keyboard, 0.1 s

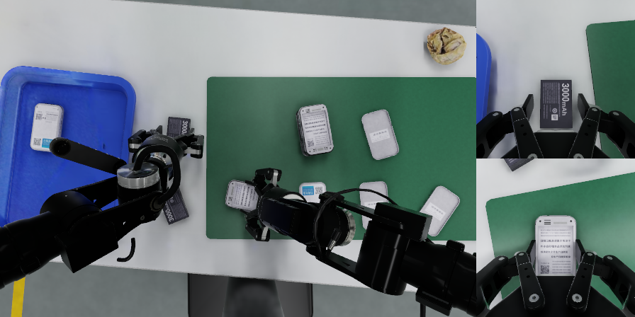R 14 679 -75, -42 91 7, 19 1 98, 59. L -139 672 65, 4 90 42, 100 0 -9, 67. Camera 695, -1 100 1, 100 1 0

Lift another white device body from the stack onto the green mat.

R> x11 L> x1
